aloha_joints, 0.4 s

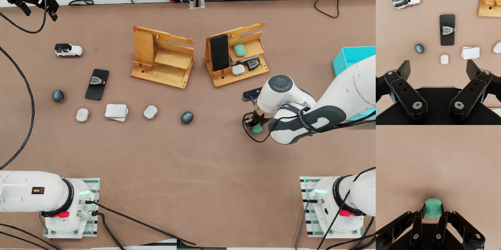R joints 15 12 24 -152 -14 161 37, 292 -247 18, -4 -1 -100, 27 -96 0, 45. L joints 0 -2 -2 -101 3 96 10, 541 508 419, -4 6 -100, -23 -97 -5, 88. Camera -48 26 1045, 32 2 -95, -1 -100 -3
[0.000, -0.035, -0.035, -1.756, 0.052, 1.683, 0.169, 1.00, 0.270, 0.215, 0.414, -2.659, -0.253, 2.805, 0.640, 0.51]

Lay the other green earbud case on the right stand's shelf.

[0.000, -0.035, -0.035, -1.756, 0.052, 1.683, 0.169, 0.99, 0.181, 0.067, 0.453, -2.543, -0.093, 2.585, 0.425, 0.05]
